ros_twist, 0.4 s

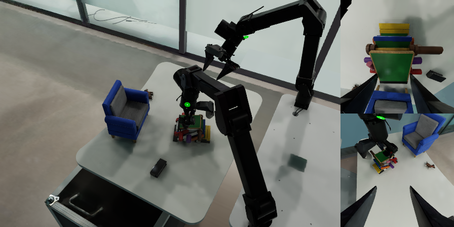R 373 -169 189, 25 73 -64, 95 -32 0, 74. L 385 33 93, 4 2 -100, -38 92 0, 70. Camera 58 757 1024, 32 -58 -75, -88 -48 0

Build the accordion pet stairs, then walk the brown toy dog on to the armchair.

right_twist: {linear: {x: 0.000, y: 0.000, z: 0.000}, angular: {x: 0.00, y: 0.00, z: 0.00}}
right_gripper: {position: 0.074}
left_twist: {linear: {x: -0.002, y: -0.004, z: 0.002}, angular: {x: 0.00, y: 0.00, z: 0.00}}
left_gripper: {position: 0.030}
